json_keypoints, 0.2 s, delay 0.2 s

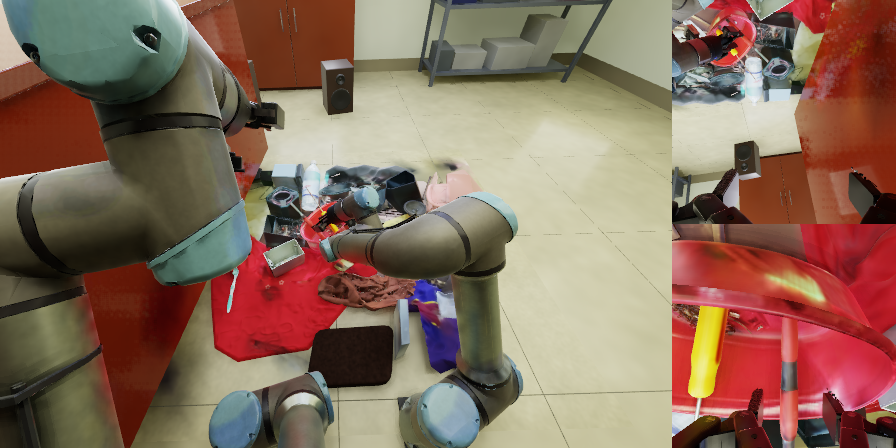R 656 73 104, 35 59 -73, -86 51 1, 51. L 348 152 689, 82 11 -56, -3 99 15, 88. Camera -80 -2 889, 68 0 -73, -2 -100 -2
{"right": {"points": [614.6, 2.2, 191.9, 686.8, 55.0, 104.3, 625.5, 91.4, 104.7]}, "left": {"points": [249.3, 138.4, 755.8, 346.0, 205.1, 696.7, 349.8, 98.8, 680.7]}}

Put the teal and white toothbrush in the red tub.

{"right": {"points": [544.4, 57.8, 225.4, 618.9, 103.9, 136.0, 560.6, 144.2, 136.3]}, "left": {"points": [249.5, 138.4, 755.6, 346.2, 205.2, 696.5, 350.0, 98.9, 680.5]}}
